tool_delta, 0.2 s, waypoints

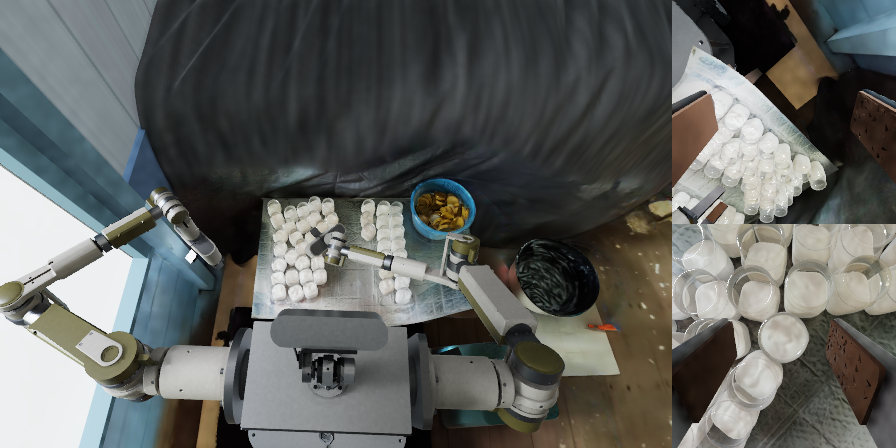R -54 1320 545, -29 91 31, 74 1 67, 57. L -396 1141 415, -2 100 -2, -75 0 66, 84. Camera 1461, 2 90 43, 100 -2 0

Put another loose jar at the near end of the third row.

R498501508500500499508 L500500500500500500499
